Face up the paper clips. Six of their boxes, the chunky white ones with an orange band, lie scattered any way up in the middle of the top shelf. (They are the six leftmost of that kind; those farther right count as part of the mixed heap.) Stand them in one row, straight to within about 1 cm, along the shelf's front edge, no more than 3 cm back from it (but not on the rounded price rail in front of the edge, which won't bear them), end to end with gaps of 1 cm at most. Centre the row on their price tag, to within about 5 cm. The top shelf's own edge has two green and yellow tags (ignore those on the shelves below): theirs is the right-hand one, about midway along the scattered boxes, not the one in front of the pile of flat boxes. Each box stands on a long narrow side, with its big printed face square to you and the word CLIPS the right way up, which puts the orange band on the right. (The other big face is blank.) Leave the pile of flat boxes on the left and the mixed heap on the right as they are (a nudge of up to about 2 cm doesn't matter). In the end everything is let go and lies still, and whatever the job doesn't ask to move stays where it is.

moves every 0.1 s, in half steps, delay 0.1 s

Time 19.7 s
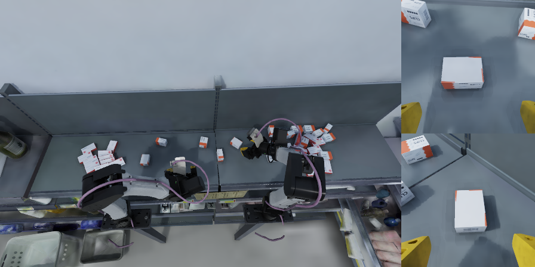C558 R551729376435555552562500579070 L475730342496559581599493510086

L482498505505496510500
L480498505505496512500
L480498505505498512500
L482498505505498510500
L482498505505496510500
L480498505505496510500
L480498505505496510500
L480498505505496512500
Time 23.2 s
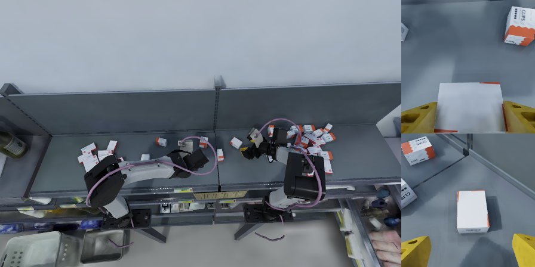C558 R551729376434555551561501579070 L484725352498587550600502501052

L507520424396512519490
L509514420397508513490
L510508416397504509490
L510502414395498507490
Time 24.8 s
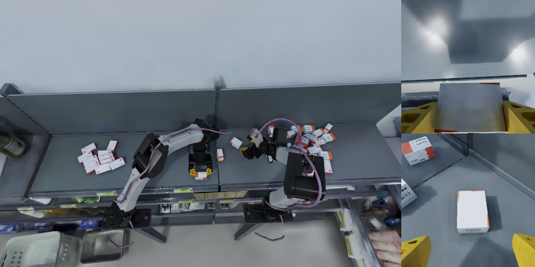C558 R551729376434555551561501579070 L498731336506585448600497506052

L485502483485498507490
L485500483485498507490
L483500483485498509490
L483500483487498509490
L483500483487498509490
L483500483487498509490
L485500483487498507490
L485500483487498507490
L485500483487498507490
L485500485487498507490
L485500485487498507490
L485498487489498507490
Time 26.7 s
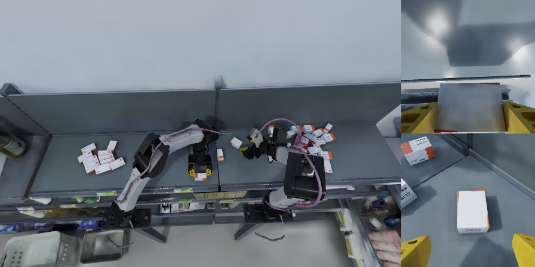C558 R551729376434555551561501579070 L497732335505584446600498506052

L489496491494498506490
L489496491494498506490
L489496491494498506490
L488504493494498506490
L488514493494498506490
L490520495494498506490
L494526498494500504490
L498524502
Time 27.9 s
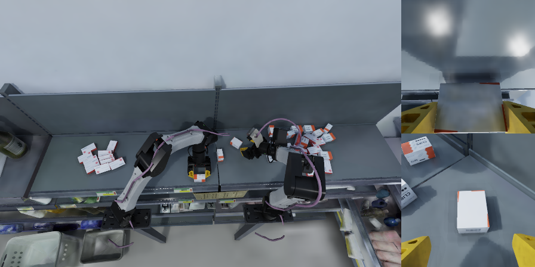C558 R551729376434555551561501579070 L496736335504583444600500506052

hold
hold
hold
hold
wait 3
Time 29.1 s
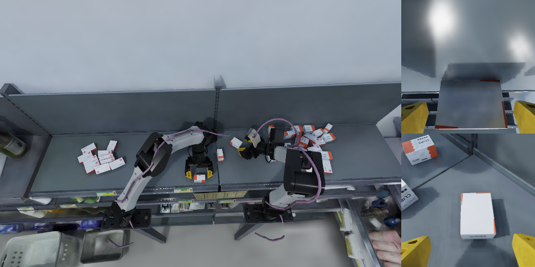C558 R546734377432556547558504581070 L496737335504582443600500507075

R483532541506510496500 L500476504
R489522543510510497500 L500454506
R497512538510510497489 L495422512504500498500
R500506532508508497489 L493398518508500495500
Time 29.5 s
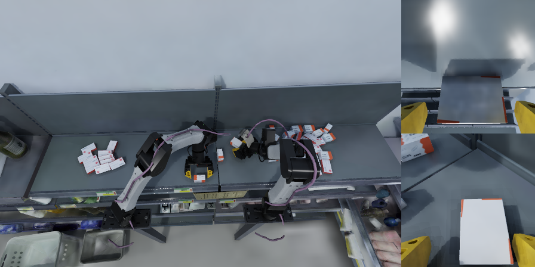C558 R542740381432556547559504580063 L496733336504582443600500507076

R504500526508508495460 L458412523512500495500
R507496520508508495460 L426426527514502495500
R507500513504506496460 L379446540524506494500
R507500509504506496469 L350466550532508494500
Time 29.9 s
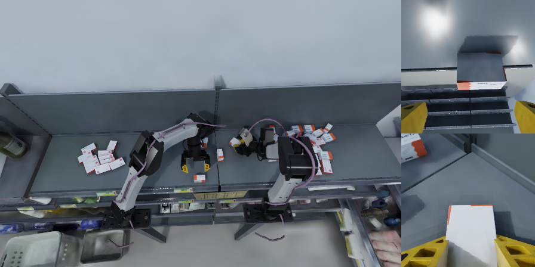C558 R542740383433555549560502580031 L487725339508583445600497509076

R508500507502506496469 L337480561540512495495
R508498505502504496469 L341484573547516493495
R508480501 L342488580548520497495
R508462499 L340490579548522501500
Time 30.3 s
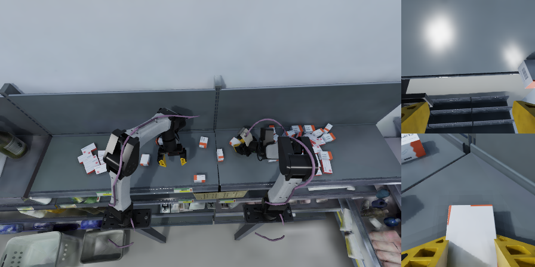C558 R542740382433555549560503580031 L460722347511589456599493510071

R504434504504502494490 L338490577546522507500
R497414510507498490490 L339488575543522513500
R469428518506486470490 L365494565537522515500
R445456514501474450490 L390502555531522516500
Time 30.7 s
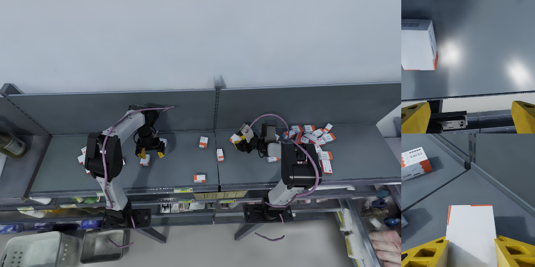C558 R540727384433555549558498581031 L435723356508595470600494506070

R414484502501456422490 L433512538523520514500
R404500490503444402490 L462516527519516509500
R406518470508434386490 L484512523518512507500
R419528452512428377490 L489508521516508507500
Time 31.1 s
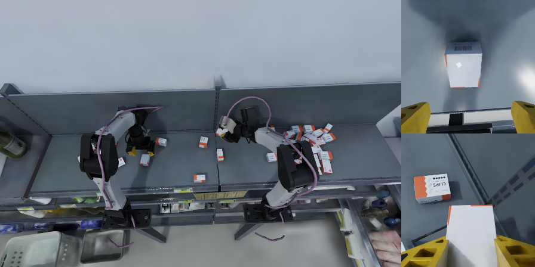C558 R513720385446578532518473595031 L428727358503596473600496499070

R440536434519422373490 L491500521516504507500
R455532431525418373490 L491494519514504505500
R467528428530412376490 L493492518512502505500
R471520428536408380490 L493490516512502505500
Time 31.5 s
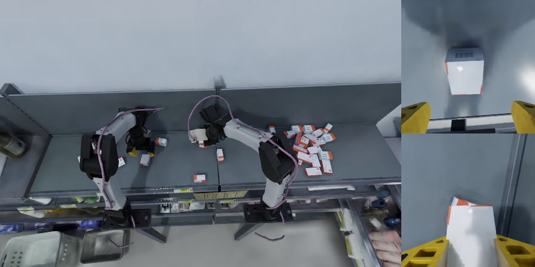C558 R497723374476593526464466587031 L428728359503597475600496498070

R477512430540406384490 L493490516512502505500
R477504432544406389490 L493490516512502507500
R491504451541422405490 L491490515512502507500
R502504468537438420490 L491490515512502507500
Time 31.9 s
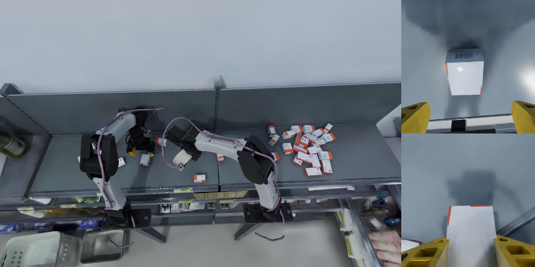C558 R484726358503592539415482549031 L428728359503597475600496498070

R520510495530462444490 L493490516512502505500
R529516514523480461490 L493490514512502505500
R531514522518492475490 L493490514512502505500
R529516520513496481490 L493490514510502505500
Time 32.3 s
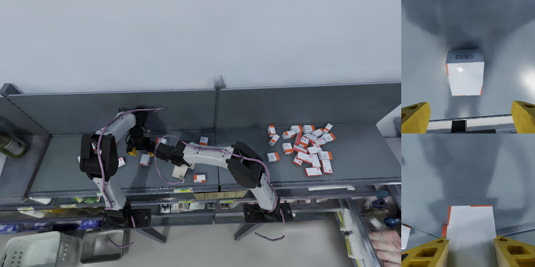C558 R483728356511587548406494534031 L428728359503597475600496498070

R529516518511498483490 L493488516512502505500
R527512516509500483490 L493488516512502505500
R527508514509500485490 L493488516512502505500
R527506514509500485490 L493488516512502505500
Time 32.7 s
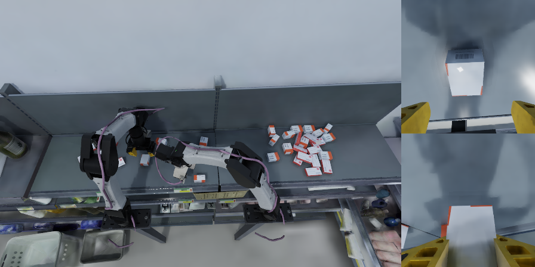C558 R484730356512586549406495533031 L428728359503597475600496498070

R527504514509500487490 L493488516512502505500
R527504514507500486490 L493488514510502505500
R527504514507500484490 L495488510508502505500
R527504514507500484490 L497492508506500502500
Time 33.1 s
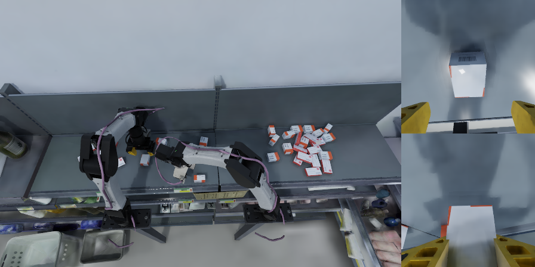C558 R483730356512586549406495533031 L427727360501597478600498497070

R527504512507500484490 L500494506
R527504512507500486490 L500494506
R527504512507500484490 L500494506
R527504514507500486490 L500494504
R527504512507500486490 L500494504
R527504512507500486490 L500494504
R527504512507500486490 L500494504
R527504512507500486490 L500494504
R527504512507500486490 L500494504
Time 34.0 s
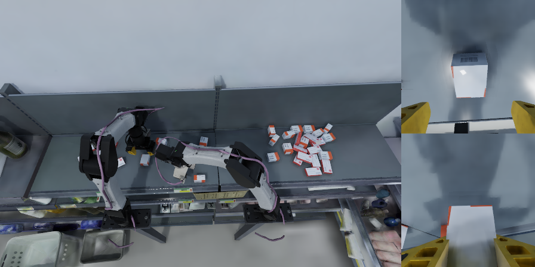C558 R483730356512586549406495533031 L427727360501598479600498497070

R527504512507500486490 L500496504
R527504512507500486490
R523502510507500486490
R517500509507502490490
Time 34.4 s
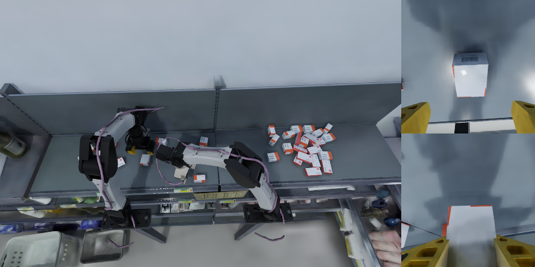C558 R485730357515585551405497532031 L427727361501598479600499497070

R514500507505502492490
R512502503502502494490
R510504501
R510504501
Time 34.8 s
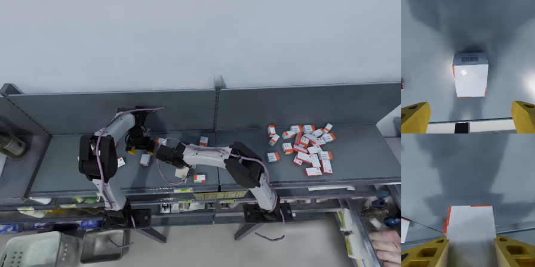C558 R485730357515584552405497532031 L427727361501598479600499497070

R510504501
R510504501
R510504501
R510504501
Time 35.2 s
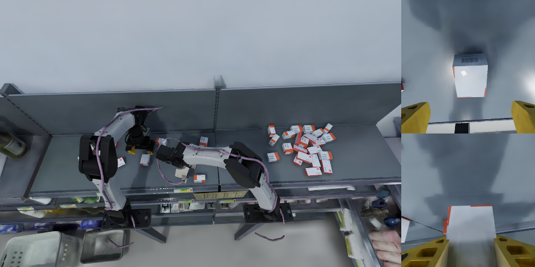C558 R486730358516584552405498532031 L427726361501598480600499497070

R508504501
R504502500
hold
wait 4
R502514500498502500490 L500528498498500502500
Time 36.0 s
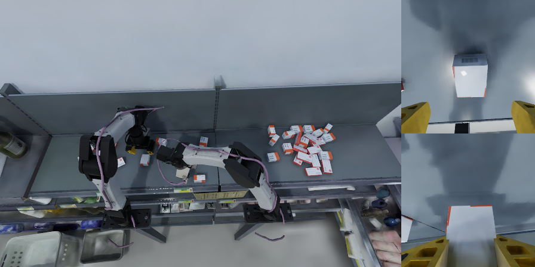C558 R486730357518583552405500532031 L427726361501598480600499497070

R502530500 L500554498
R502536500 L500572498
R500538500 L499584492492500501500
R494526502 L498576496494500502500
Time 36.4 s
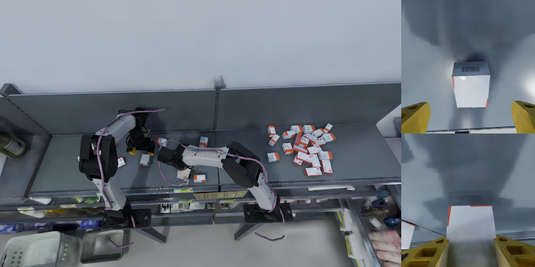C558 R488736357520584551406503533031 L427734361500598480600499497070

R490516501500500506490 L498566496
R488510501499500508490 L498552496496500500489
R490508501500500506490 L498542494496500500489
R492508501500500506539 L499534490494500500460
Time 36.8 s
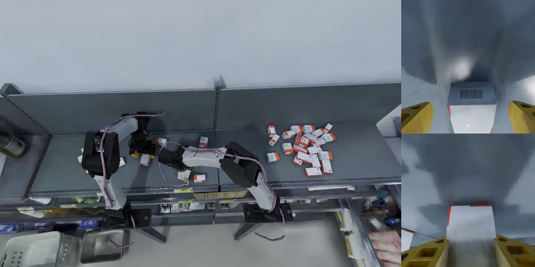C558 R488737357519583552406502533034 L427738363500598482600499497052

R494506500500500504539 L499530486494500502460
R494504500500500504532 L499526484492500501460
R496504500 L499524484492500501463
R492478497 L499520484492500501463
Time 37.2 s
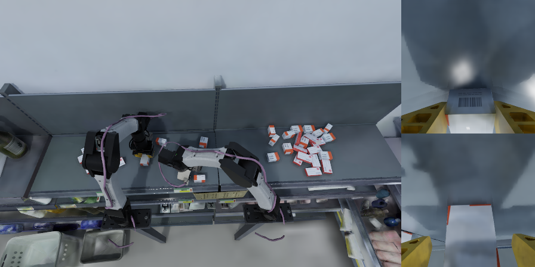C558 R488737357519583552406501533069 L427739363501598482600499497037

R490454495 L497516486492500501463
R491424491502500506500 L497496486494500500490
R489398487503502508500 L499476488
R501408486510516523500 L501450486498502502490
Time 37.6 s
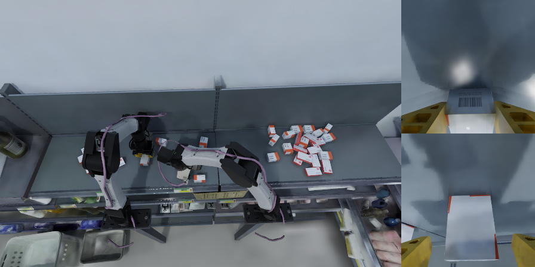C558 R487732357521583551406503534069 L427738362500598481600499497037

R513422485516530537500 L503428488500502502490
R527450480526554560500 L511434487515508511490
R537472480533572576500 L517452485525514518490
R535484482538584595492 L531476480540520527490
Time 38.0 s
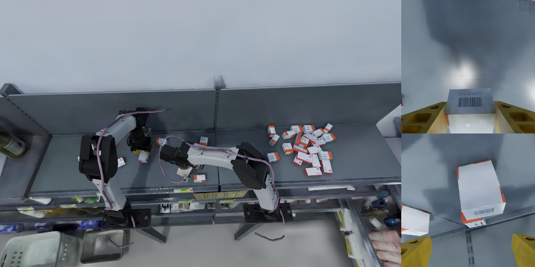C558 R494726355518582555416483552069 L429728363497599490600503493037

R527482490541592611492 L537494484554522530490
R518476493542594623491 L538500497568518529490
R512474497541596629495 L539496515580514525490
R510474497539594633500 L540490527589508518490
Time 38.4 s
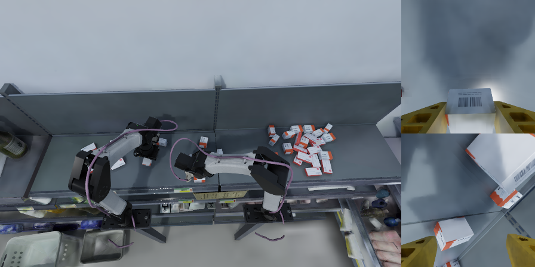C558 R506728352508576565470440574057 L437727356483596523595522480037

R510474497537594637500 L542486533596504510490
R514474497533592639500 L544482535596500501490
R514472499532590643500 L546474537597496493490
R516472499530586646500 L548468537595492482490
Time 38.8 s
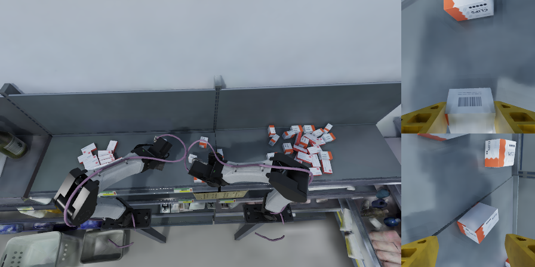C558 R514728350502568573530430565057 L444728354483581556593532482037

R516470499528584648500 L548462535592490476490
R514468499524578646500 L546460531586486468490
R512466499522574646500 L544456529581486461490
R502472506520560626500 L542456525573484457490
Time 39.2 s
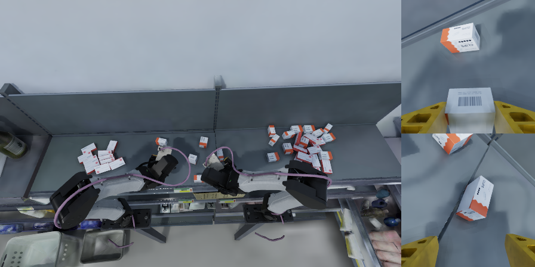C558 R523729349494557582588465531057 L452727356491553584596528493037

R495480514517548605500 L539460519567486456490
R482484523513530575500 L535458514559486454490
R476486528510518553500 L529458510555486452490
R476486528510510537500 L522468507545486457490
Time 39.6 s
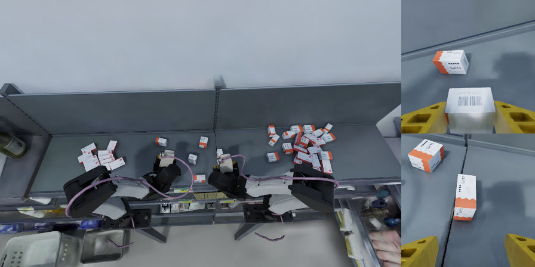C558 R524730350492552585598490516057 L457727357495535593599516500037

R474486522508504527500 L516482505537488462490
R477484512506500522500 L506494504526490470490
R477482508505498520500 L498504502520492477490
R480484507505498516500 L494502500515494483490
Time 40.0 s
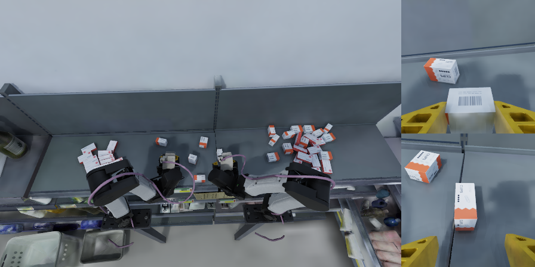C558 R523730352492549587599495513057 L460728358495525597600505504037

R482486505503498514500 L492502497511496487490
R482486503503496514500 L492496495509498489490
R484486503503496514500 L492494495507498492490
R484486503503496514500 L492498495504498494490
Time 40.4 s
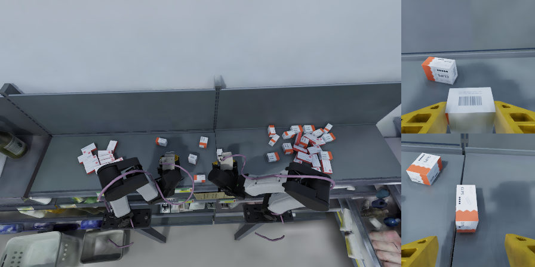C558 R523730352491549587599496512057 L460728358495522597600500505037

R484486503503496514500 L490500495
R482486503503496514500 L490502495
R482484503503496514500 L490502495
R482484503503496514500 L490502495
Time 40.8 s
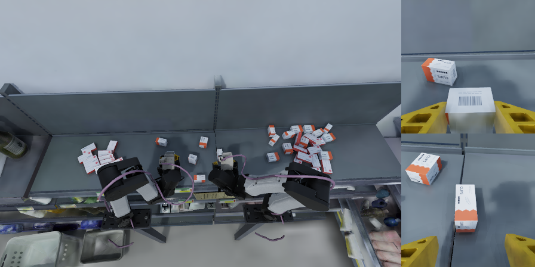C558 R523730353491549587599496512057 L460728358495521598600499505037

R482486503503496512500 L490502495
R482486503503496512500 L490502495
R482486503503496512500 L492502495
R482486503503496512500 L492502495
